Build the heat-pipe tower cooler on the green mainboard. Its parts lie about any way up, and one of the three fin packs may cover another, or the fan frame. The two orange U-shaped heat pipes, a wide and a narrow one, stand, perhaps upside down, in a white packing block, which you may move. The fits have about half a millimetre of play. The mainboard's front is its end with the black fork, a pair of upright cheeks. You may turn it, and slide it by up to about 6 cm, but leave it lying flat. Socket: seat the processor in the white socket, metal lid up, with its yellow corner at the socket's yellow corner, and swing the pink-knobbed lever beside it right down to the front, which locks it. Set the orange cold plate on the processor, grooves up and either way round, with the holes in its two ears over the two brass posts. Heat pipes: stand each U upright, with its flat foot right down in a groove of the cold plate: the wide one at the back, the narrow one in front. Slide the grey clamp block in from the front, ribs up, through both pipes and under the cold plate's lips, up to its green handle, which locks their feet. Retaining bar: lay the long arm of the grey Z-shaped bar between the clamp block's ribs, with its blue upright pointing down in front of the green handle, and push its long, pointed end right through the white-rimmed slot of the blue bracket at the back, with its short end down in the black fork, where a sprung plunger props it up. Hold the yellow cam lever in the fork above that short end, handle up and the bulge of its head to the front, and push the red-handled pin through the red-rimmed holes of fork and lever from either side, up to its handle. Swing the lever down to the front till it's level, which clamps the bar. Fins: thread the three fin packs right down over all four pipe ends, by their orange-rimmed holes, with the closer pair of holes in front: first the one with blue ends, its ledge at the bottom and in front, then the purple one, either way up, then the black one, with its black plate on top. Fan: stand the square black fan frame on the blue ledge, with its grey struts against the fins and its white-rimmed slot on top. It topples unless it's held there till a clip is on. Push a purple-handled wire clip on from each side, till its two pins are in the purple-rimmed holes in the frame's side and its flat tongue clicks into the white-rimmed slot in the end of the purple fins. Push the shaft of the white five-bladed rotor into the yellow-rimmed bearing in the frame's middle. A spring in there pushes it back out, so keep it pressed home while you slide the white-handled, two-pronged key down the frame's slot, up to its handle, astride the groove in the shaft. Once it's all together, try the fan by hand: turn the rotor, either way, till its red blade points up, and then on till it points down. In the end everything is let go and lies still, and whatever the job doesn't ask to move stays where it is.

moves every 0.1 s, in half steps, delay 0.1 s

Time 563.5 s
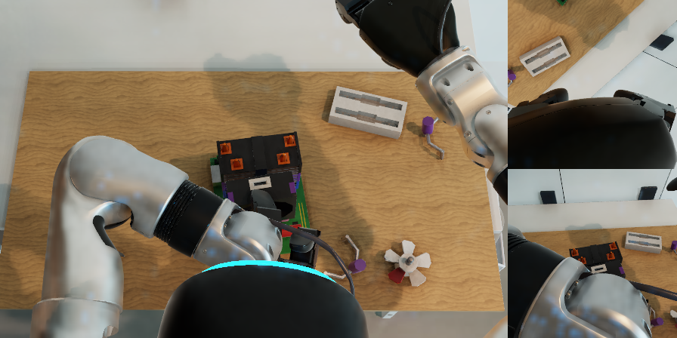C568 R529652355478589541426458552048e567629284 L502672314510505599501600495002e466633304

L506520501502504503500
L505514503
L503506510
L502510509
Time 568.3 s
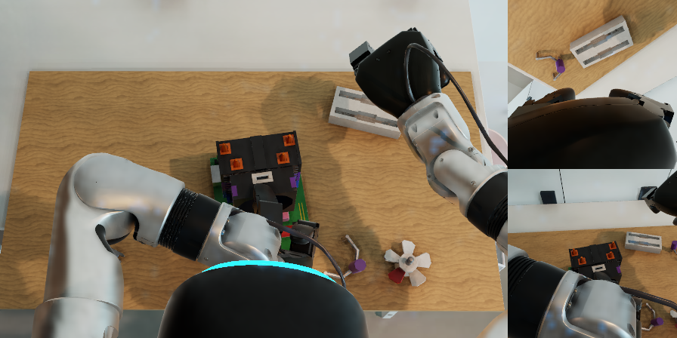C568 R542678353525591534427494568035e565636285 L502679318510503599500600496002e464639303

R536554494498512471500
R539562494497514467500
R535554495498514471500
R538544500500512474500
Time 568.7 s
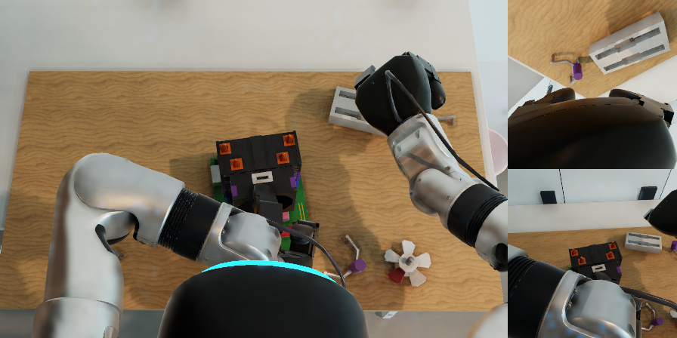C568 R547687352539587530431506573035e562641287 L502679318510503599500600496002e464639303

R534542501499508480500
R532542502498506481500
R528534500499506483500
R524528501499504486500
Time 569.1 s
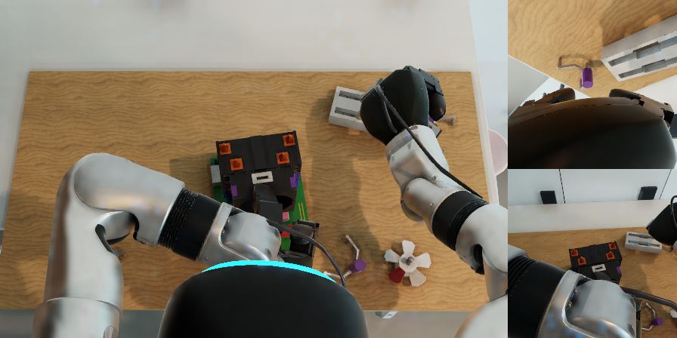C568 R552695352551582527437514576035e559645288 L502679318510503599500600497002e464639303

R520522499498502488500
R516514500500502490500
R513514500499500493500
R511514501
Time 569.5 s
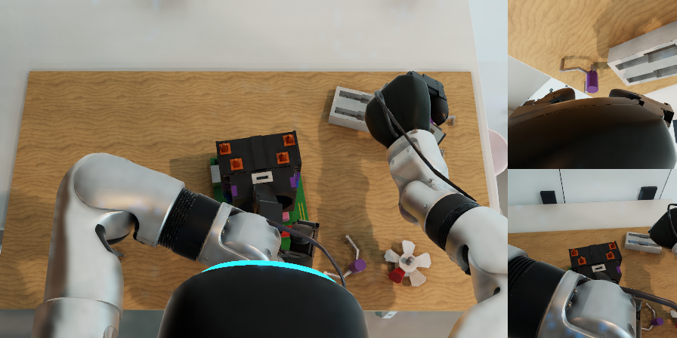C568 R554698352554580526439516578035e557648288 L502679318510503599500600497002e464639303

R514516502
R511518501
R511516501
R508508501
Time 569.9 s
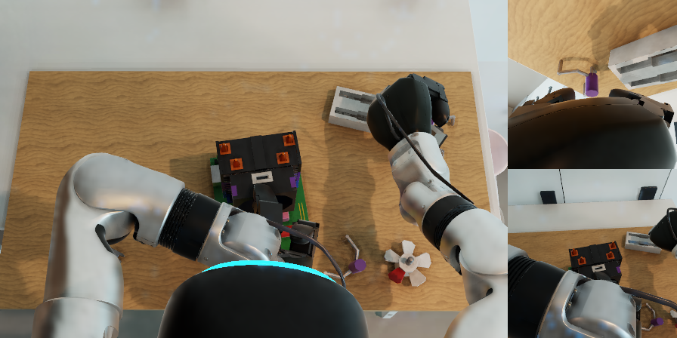C568 R555700353555579527439517577035e555649288 L502679318510503599500600497002e464639303

R506504498
R502504496
R502504496
R503504498
R503504498
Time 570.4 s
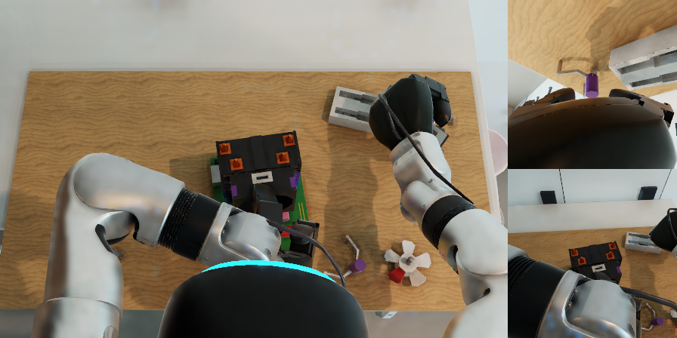C568 R556701353555579527439517577035e555650288 L502679318510503599500600497002e464639303

R503502498
hold
hold
hold
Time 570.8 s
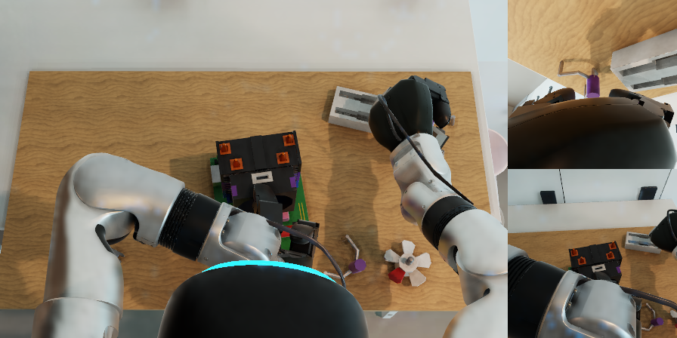C568 R556701353556579526439518577035e555650288 L502679318510503599500600497002e464639303

hold
R504504502
R507510505
R509512505
R509514505
R509512505
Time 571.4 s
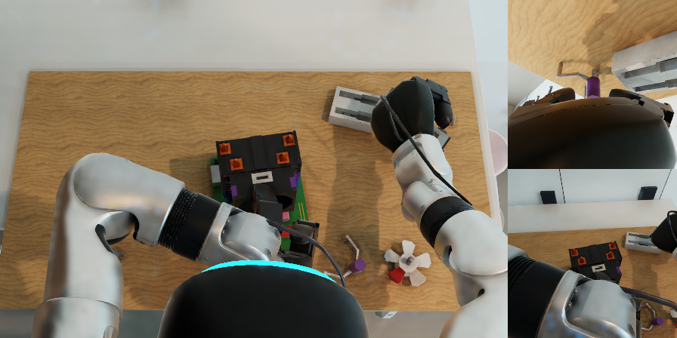C568 R557703353556579526439518577035e553651288 L502679318510503599500600497002e464639303

R509512505
R505508503498502501467
R501504502498502501467
R500502500500502500480
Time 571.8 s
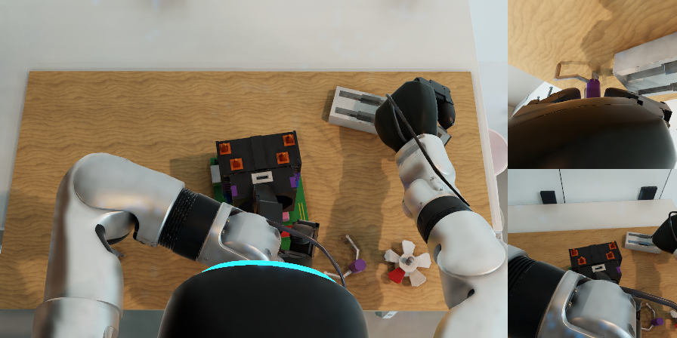C568 R559704354556579526439518577019e551653288 L502679318510503599500600497002e464639303

R497502500500500500491
R498502501500500500491
R497502500500500500491
hold
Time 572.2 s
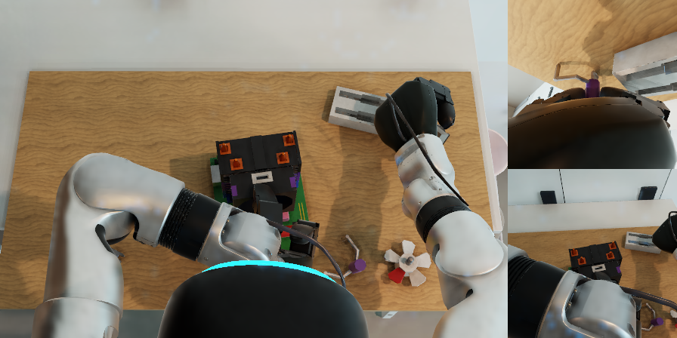C568 R559704354556579526440518578014e551653288 L502679318510503599500600497002e464639303

hold
hold
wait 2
R500488500
R500474500
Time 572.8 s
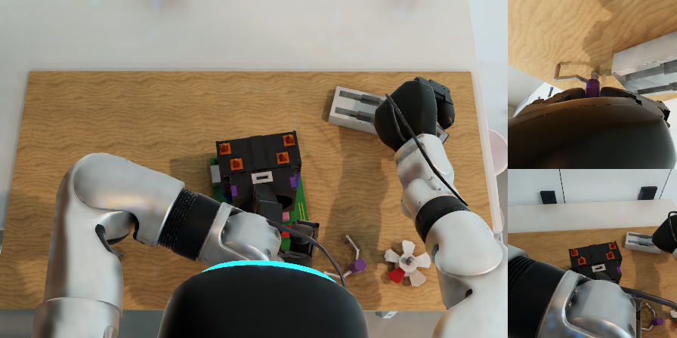C568 R559704354556579526440518578014e551652288 L502679318510503599500600497002e464639303

R489454496493504511491
R479440493489512519491
R467452488485516530491
R460470486483518534491
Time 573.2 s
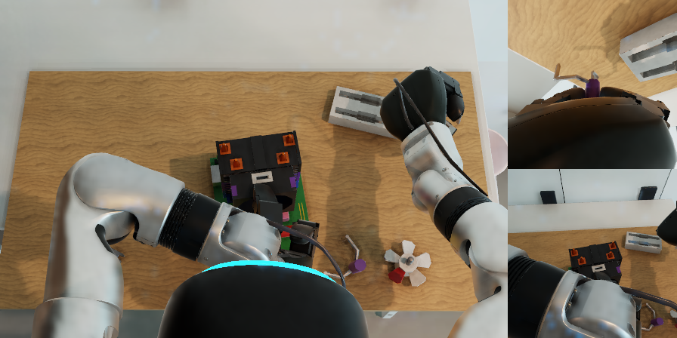C568 R557696352551585516443519580014e558646288 L502679318510503599500600497002e464639303

R465478485482522535491
R467478488482522535491
R468480489482522535491
R470482488482522535491
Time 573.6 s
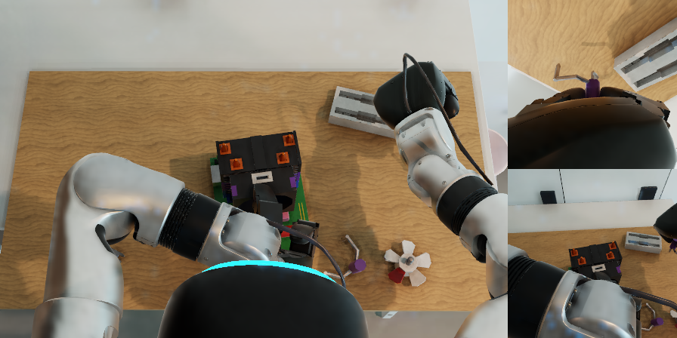C568 R553695348536593501450519585014e559643288 L502679318510503599500600497002e464639303

R470482488482524535491
R471482490483524537491
R471482490485524535491
R470482491485522535491
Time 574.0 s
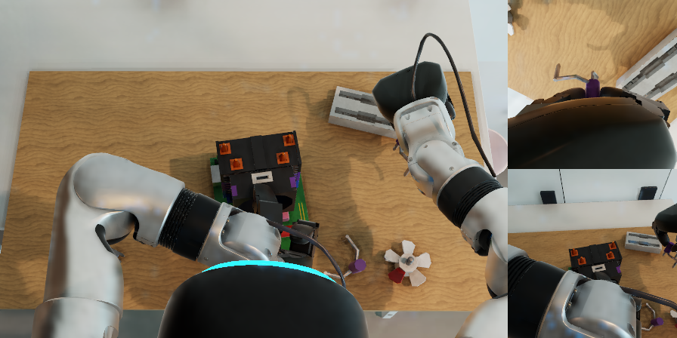C568 R547694345513598482460521589014e559642289 L502679318510503599500600497002e464639303

R471482490485522535491
R471482490482524535491
R470484488482524535491
R473486488482526535491
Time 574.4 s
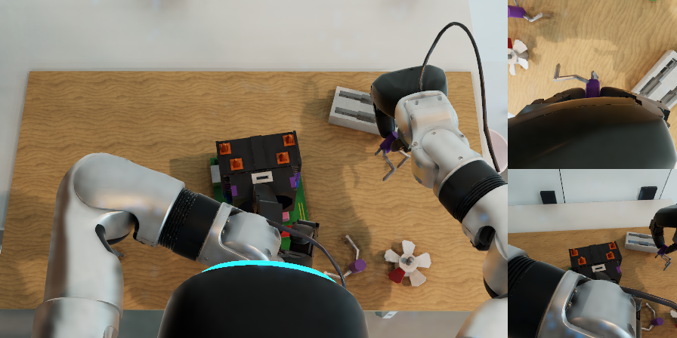C568 R542692341490595470468526591014e559641289 L502679318510503599500600497002e464639303

R470486488483524537491
R470486488482524535491
R469486487482524535491
R469486487482524535491
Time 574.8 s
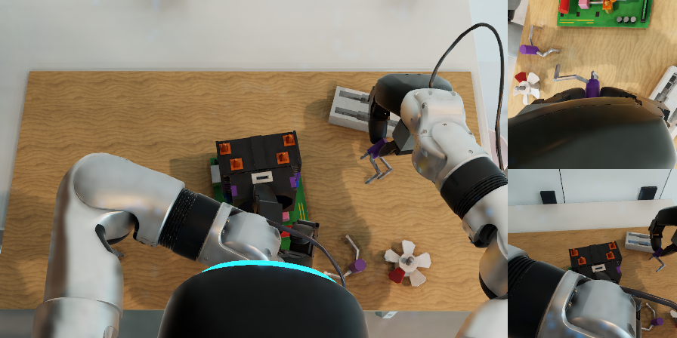C568 R538691339470588463475530592014e559642289 L502679318510503599500600497002e464639303

R469488487482524535491
R469488487483522537491
R469486487483524537491
R469486487482524535491
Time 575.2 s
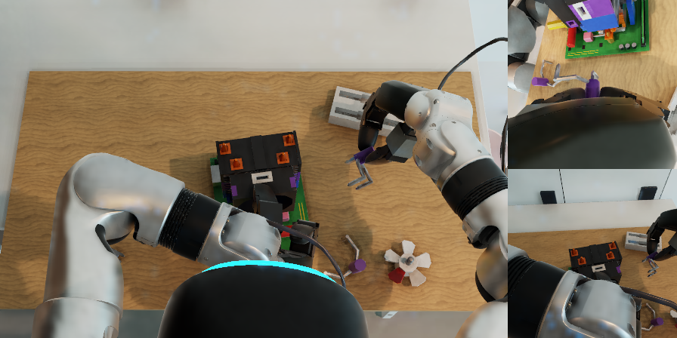C568 R533691335445573459483539591014e559644288 L502679318510503599500600497002e464639303

R466484486482524535491
R463486486482522535491
R463486486485520532491
R467486491487516528491
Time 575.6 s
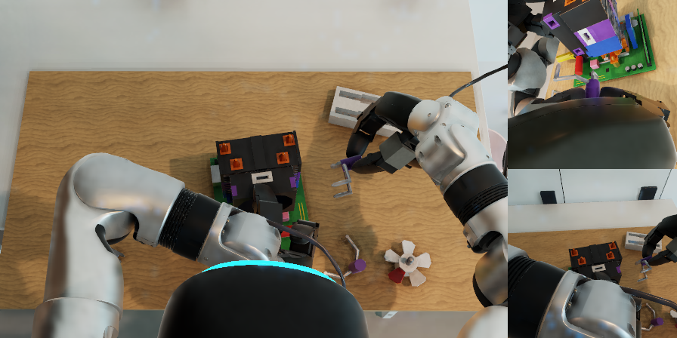C568 R529690332429558460488546588014e560645287 L502679318510503599500600497002e464639303

R469486494490512523491
R478488497494510518491
R480490498497506510491
R477490500501502507491
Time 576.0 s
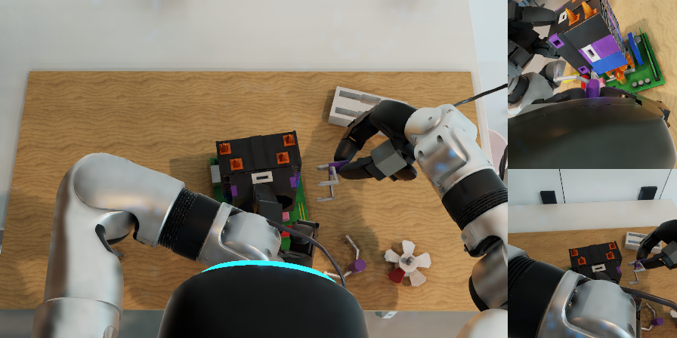C568 R525689330419545463489551585014e559647286 L502679318510503599500600497002e464639303

R477490500
R477492500
R483492501
R488492502
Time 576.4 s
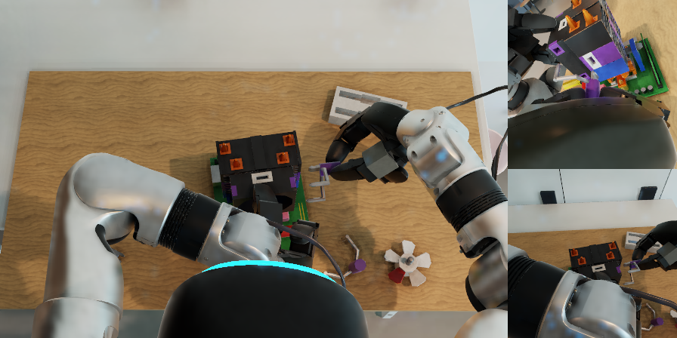C568 R522689330419544463489551585014e559648286 L502679318510503599500600497002e464639303

R494492502
R494492502
R495492504
R495492504
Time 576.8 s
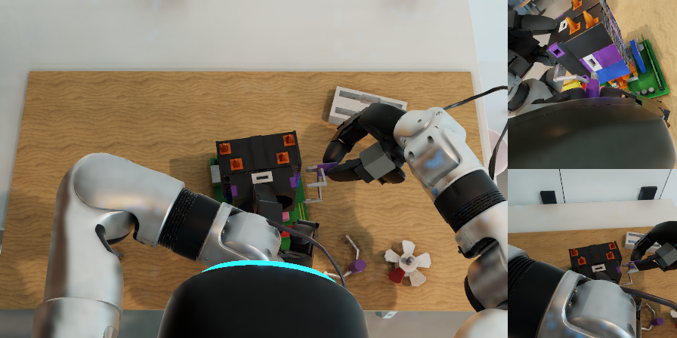C568 R522689330418544463489551585014e559648286 L502679318510503599500600497002e464639303

R495494504
R497496502
hold
hold
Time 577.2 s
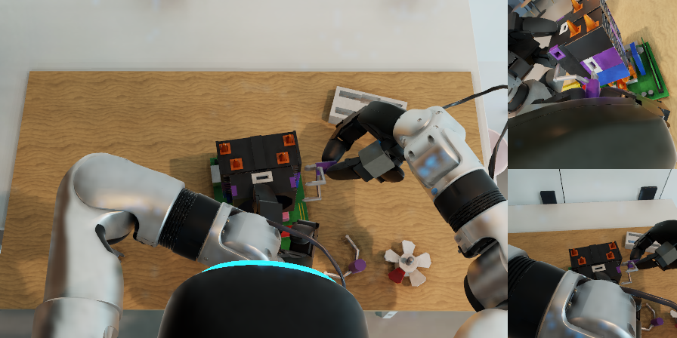C568 R521688330418544463488550586014e559648287 L502679318510503599500600497002e464639303

hold
R496496501
R494496502
R491496502
R493496501502500499491
R496496501
R497496500
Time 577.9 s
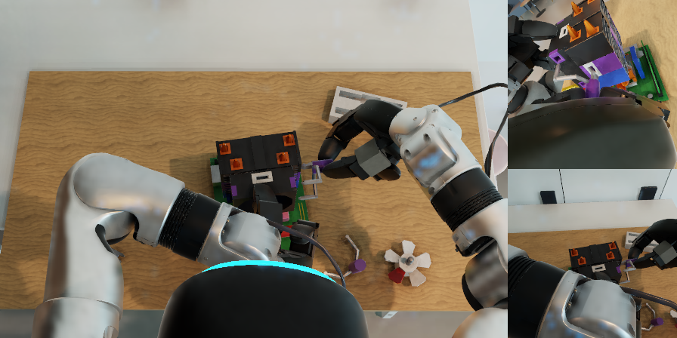C568 R520687330418544463488550586014e558648287 L502679318510503599500600497002e464639303

hold
hold
hold
hold
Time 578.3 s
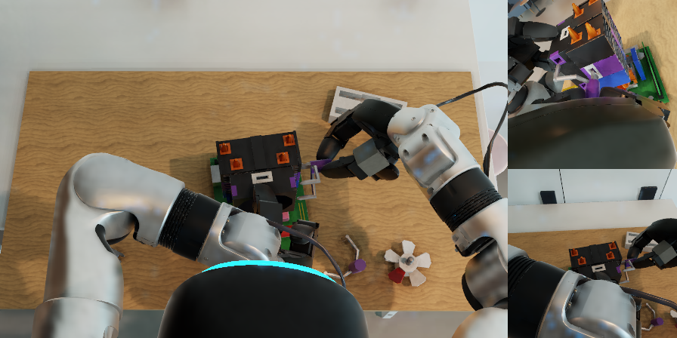C568 R520687330418545463488550586014e558648287 L502679318510503599500600497002e464639303

R498500501
R494500499
R492500499500502500491
R489500499
R489500499
R488500497
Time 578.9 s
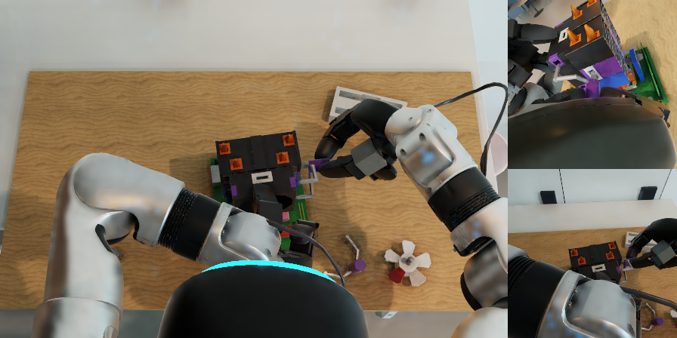C568 R519687330418545464490550586014e558648287 L502679318510503599500600497002e464639303

R485500497
R482500497501498504491
R479500496
R478500497
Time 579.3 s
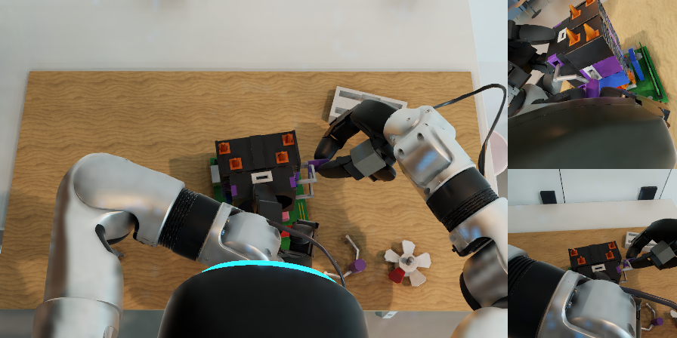C568 R519687330418545466491550586014e558648287 L502679318510503599500600497002e464639303

R476500496
R500500500500500500491
R500500500
R494500499
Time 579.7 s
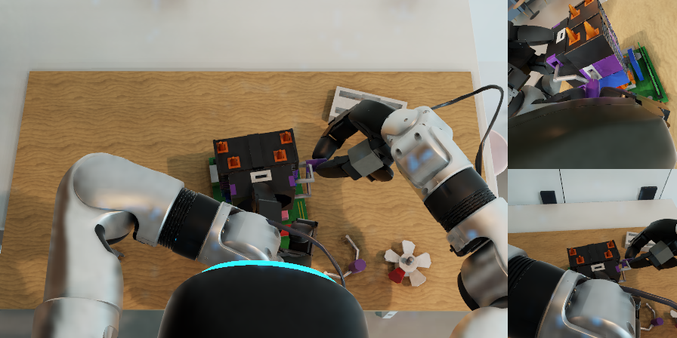C568 R518687331418546466492550586014e557648287 L501679319509503600500600497002e464639303

R496500498
R496502498
R495500497
R496500495
R496500495
R496500495
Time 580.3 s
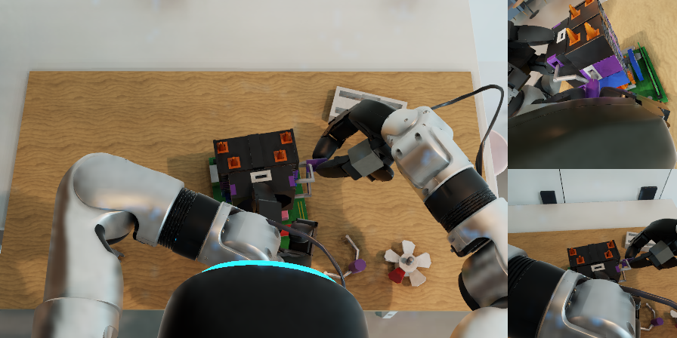C568 R518687330418546466492549587014e558648287 L501679319509503600500600497002e464639303

R498500497
hold
R499502498
R496502498
R494500499
R493500498
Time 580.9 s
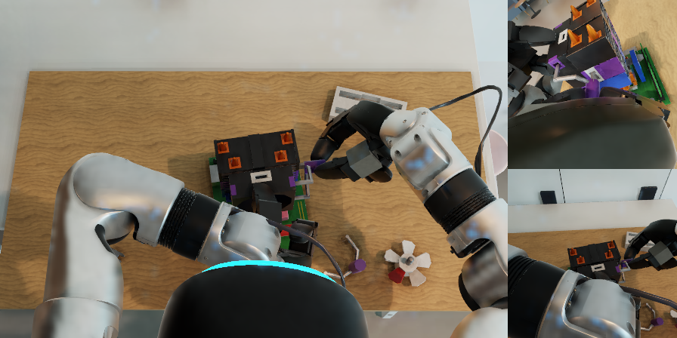C568 R518687330418546466491549586014e558648287 L501679319510503599500600497002e464639303

R492500499
R492498499
R492500499
R494500499
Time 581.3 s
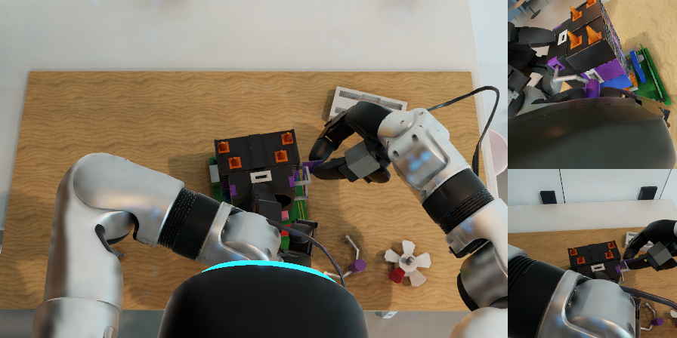C568 R517687330418546466492550586014e557648287 L501679319510503599500600497002e464639303

R494500499
R494498499
R494500499
R494500499
hold
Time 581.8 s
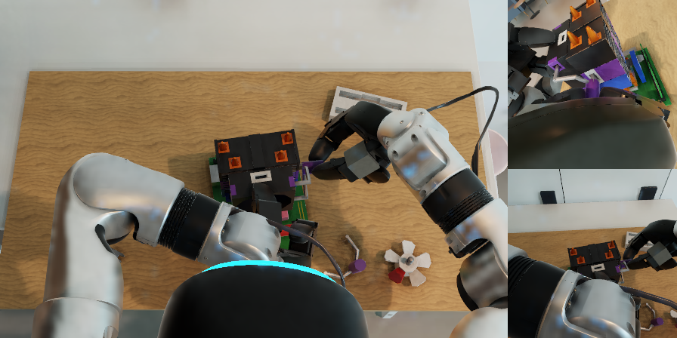C568 R517687330418546466492550586014e557648287 L501679319510503599499600497002e464639303

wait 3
R497498500
R497498500500502500491
R496498498
R496498498500504500491
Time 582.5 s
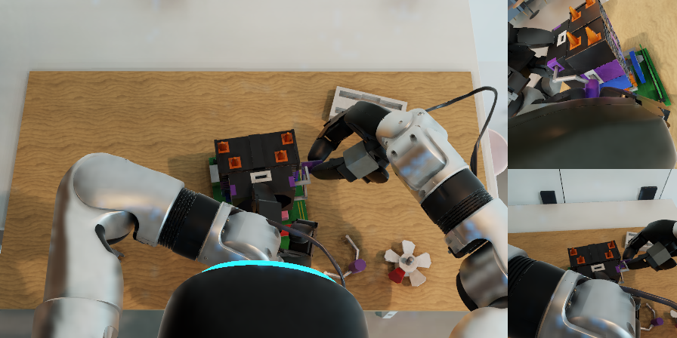C568 R517687330418546467493549587014e557648287 L501679319510503599499600497002e464639303

R494498499
R493498498498504501491
R493498498
R493498498501504502491
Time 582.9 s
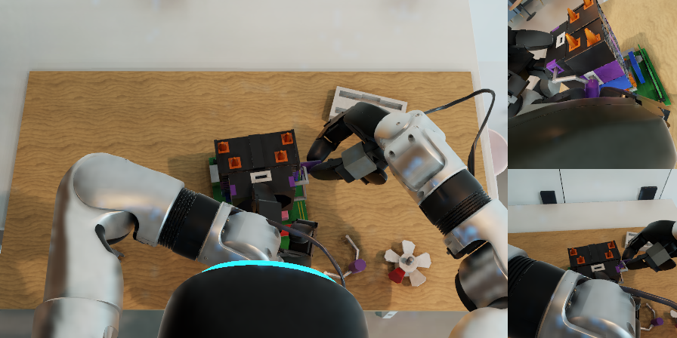C568 R516687330417546468494550587014e557649287 L501679319510503599500600497002e464639303

hold
hold
hold
hold
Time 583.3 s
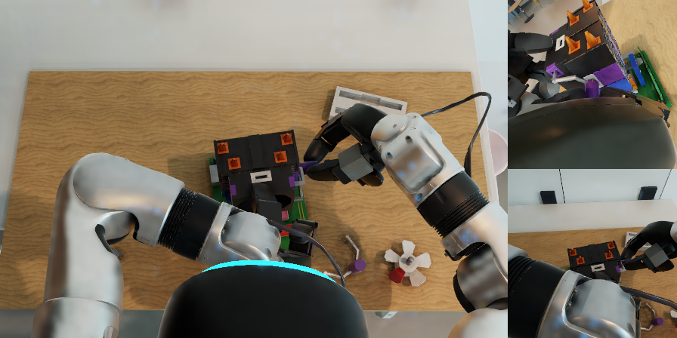C568 R515687330417546470496549587014e557649287 L501679319510503599500600497002e464639303

hold
R497502500 L501500502
L501500502498500501524
L501500502498500501524
L500500503500500500518
L498498504503500500513
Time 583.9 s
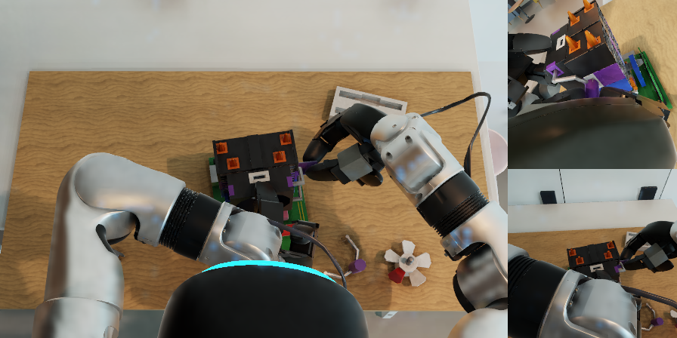C568 R515687330416546469495549587014e557649287 L502679318510505599499600495013e464639303

L498498504503500500509
L497498502501500502507
L498498501500500500506
L498500501500500500505
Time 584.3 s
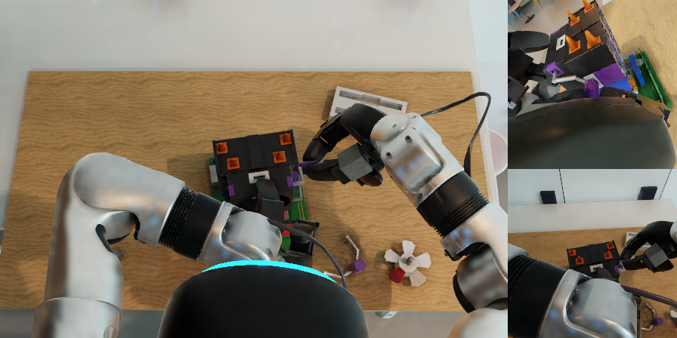C568 R515687330416546469495549587014e557649287 L502679319510504599499600496017e464639303

L500500500500500500505
L500500500500500500505
L500500500500500500505
L499498493
L498494484
L497492474
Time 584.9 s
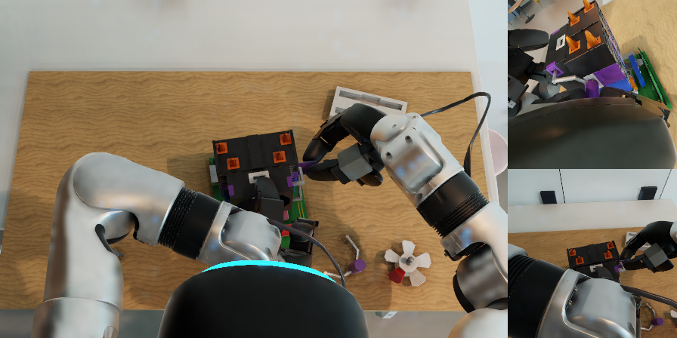C568 R515687330416546470495549587014e557649287 L502678319510503599500600497018e464639303

L498492471
L499492473
L501496482
L500496484
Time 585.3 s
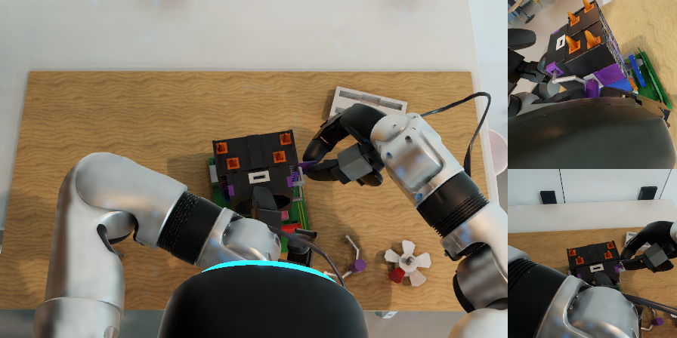C568 R515687330416546470495549587014e557649287 L501676314510503599500600497018e465639303

L500498484
L499496483
L500500487
L499502493
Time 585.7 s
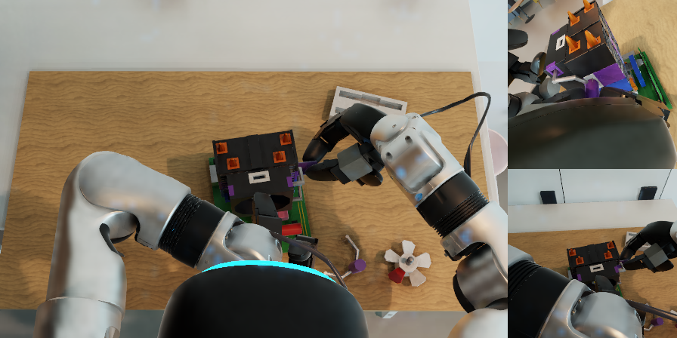C568 R515687330416546470495549587014e557649287 L501675312510503599500600497018e466638303

L499502496
L500502497
L500502497
L500502497
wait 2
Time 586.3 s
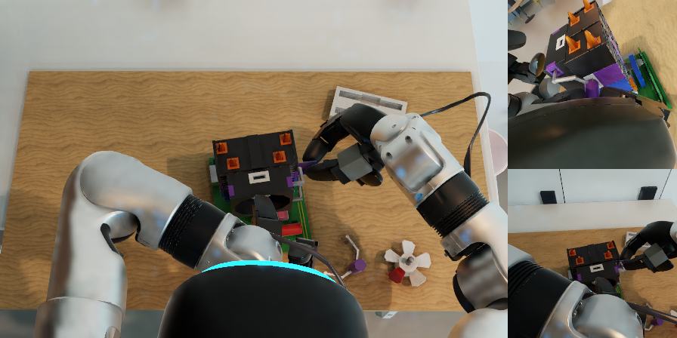C568 R515687330416546470495549587014e557649287 L501676312510504599500600496018e466638303

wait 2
R504500499
R507500499
R504500499
hold
R504500499
R504500499
R504500499
R504500499
R504500499
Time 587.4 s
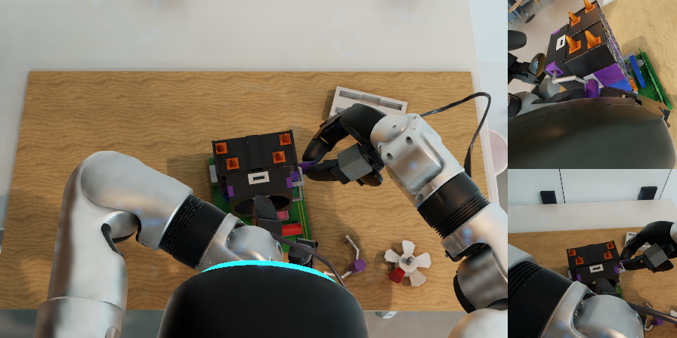C568 R515687329416546469495549587014e557649287 L501676312510504599500600496018e466638303

R504500502
R504500502
R504502502
hold
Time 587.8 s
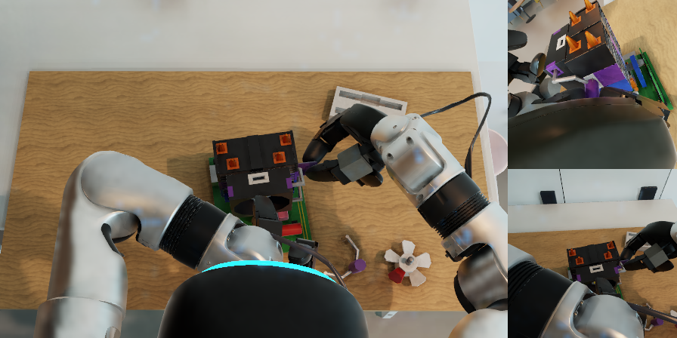C568 R515687329416545469494549587014e557649287 L501676312510504599500600496018e466638303

hold
hold
hold
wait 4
L483484501500500500527
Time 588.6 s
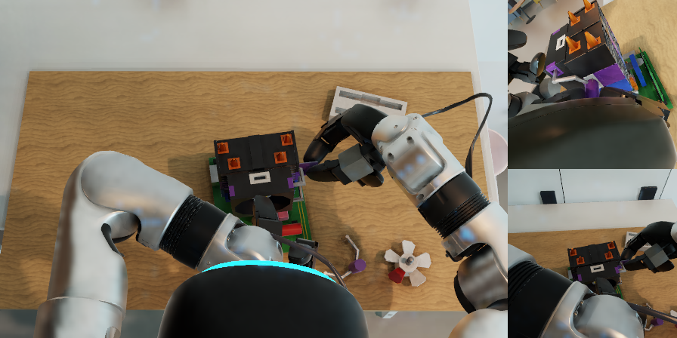C568 R515687329416545469495549587014e557649287 L501676312510504599500600496018e465637303

L466468499500500500527
L456456497500500500521
L458454495499502498514
L457454494497502500510
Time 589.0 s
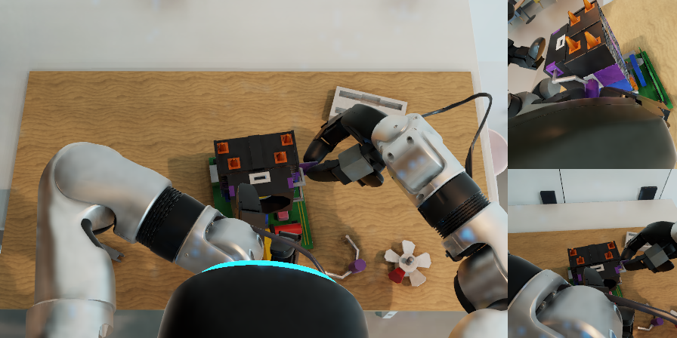C568 R515687329416545469495549587014e557649287 L494669313509502600499600498037e459632303

L457454494497502500508
L474472493497504500506
L491490495497504500505
L500500497497502500505
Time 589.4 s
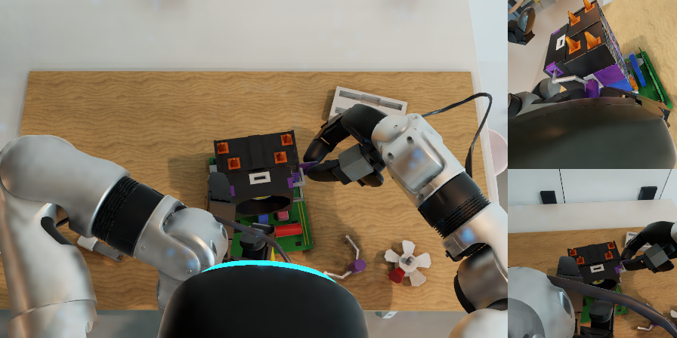C568 R515687329416545469495549587014e557649287 L489663312510503599499600497040e453627302

L497500500499500498505
L497502500499500498505
L510512497491494495505
L523520494483488488500
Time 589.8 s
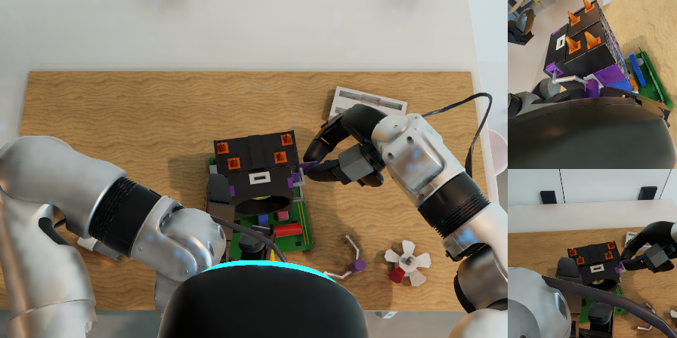C568 R515687329416545469495549587014e557649287 L489663312510504599500600496041e453628302

L531526493476484483500
L531528493473482483500
L533526494475482482500
L533526494475482482500
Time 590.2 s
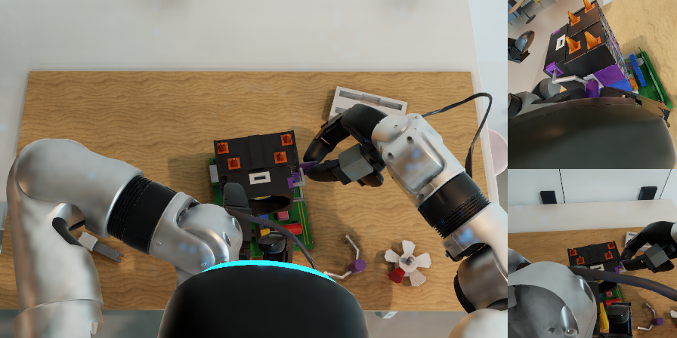C568 R515687329416545469495549587014e557649287 L494668310504517598509598483041e456631303

L532526492475482482500
L533524494475484482500
L535524495477484480500
L535524495477482480500
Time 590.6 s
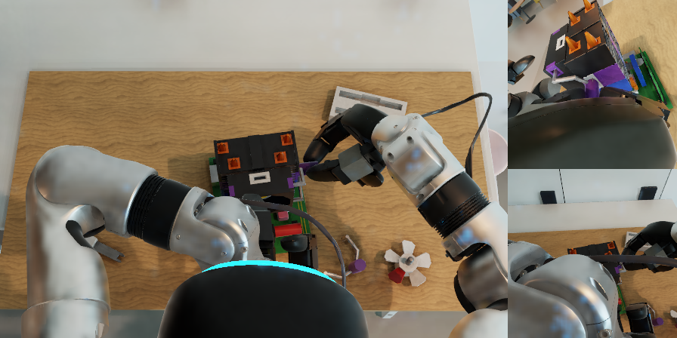C568 R515687329416545469495549587014e557649287 L500673308496533594521593469041e459635303

L535524495477482480500
L535524495477482480500
L536524494477484480500
L537524496477484480500
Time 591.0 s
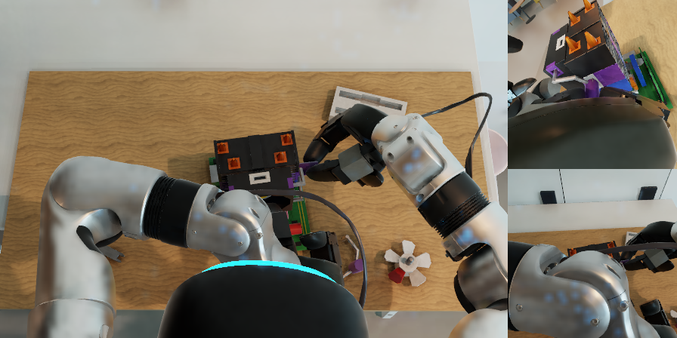C568 R515687329416545469495549587014e557649287 L505678307491547588533585458041e461640302

L537522496477484480500
L535522495477482480500
L536522494477482480500
L536522494477484480500
